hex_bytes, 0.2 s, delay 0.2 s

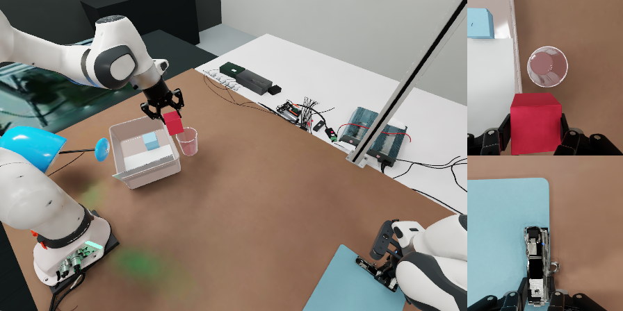R 463 758 139, -2 100 -2, 67 3 74, 29. L -221 523 600, 18 98 6, 90 -19 39, 57. Camera 772, 0 77 63, 100 0 0

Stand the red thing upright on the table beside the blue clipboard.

80A7FF779800800800FEF72C841875800800800CE0
